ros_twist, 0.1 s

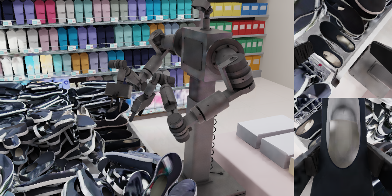R 523 -62 342, 31 35 -89, 76 -65 0, 52. L 436 90 341, 29 -35 -89, -77 -64 0, 96. Camera 943 1675 1068, -32 -88 -34, -94 34 0

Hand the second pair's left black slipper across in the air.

right_twist: {linear: {x: 0.037, y: -0.001, z: 0.000}, angular: {x: 0.00, y: 0.01, z: -0.69}}
right_gripper: {position: 0.012}
left_twist: {linear: {x: -0.054, y: 0.028, z: -0.004}, angular: {x: -0.03, y: 0.02, z: 0.70}}
left_gripper: {position: 0.096}
